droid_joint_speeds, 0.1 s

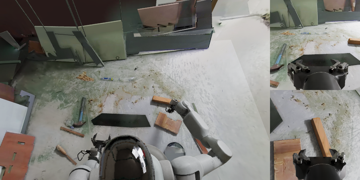R joints -39 40 -9 82 -1 -38 -36, 514 -349 151, 39 8 -92, 78 -56 28, 82. L joints 113 -76 -30 -124 -9 16 0, 291 207 247, 79 -13 -59, -16 -99 1, 97. Camera 35 -21 1541, 42 -2 -91, -6 -100 -1

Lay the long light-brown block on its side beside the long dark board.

[0.71, 0.26, -0.56, -0.78, -0.50, 0.36, -0.52, 0.15, 0.00, 0.00, 0.00, 0.00, 0.00, 0.00, 0.00, 0.00]
